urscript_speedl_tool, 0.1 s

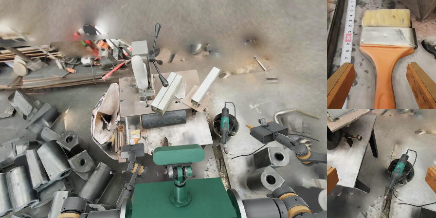R 468 1001 408, -28 67 69, 94 6 32, 69. L -227 1288 395, -9 72 69, 99 1 13, 40. Camera 1333, -2 89 45, 100 2 0

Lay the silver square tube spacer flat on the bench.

speedl(in_tool([0.000, 0.000, 0.000, 0.00, 0.00, 0.00]), a=5) # right
rq_move(9) # right
speedl(in_tool([0.170, 0.044, -0.198, 0.03, 0.25, 0.30]), a=5) # left
rq_move(114) # left
